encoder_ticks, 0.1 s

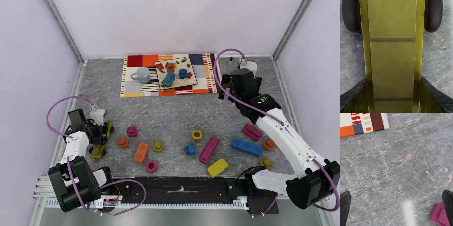R joints 24 69 66 -35 28 19, 331 -231 242, 83 -14 -55, -15 -99 1, 86. L joints 23 65 30 -28 17 30, 217 364 25, 49 -9 -86, -18 -98 0, 42. Camera -167 8 951, 49 3 -87, 1 -100 -3
2319,2834,2799,1647,2368,2266,86,2311,2792,2385,1727,2237,2387,42

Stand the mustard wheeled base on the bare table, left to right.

2319,2834,2799,1647,2368,2266,86,2312,2760,2386,1714,2235,2389,24
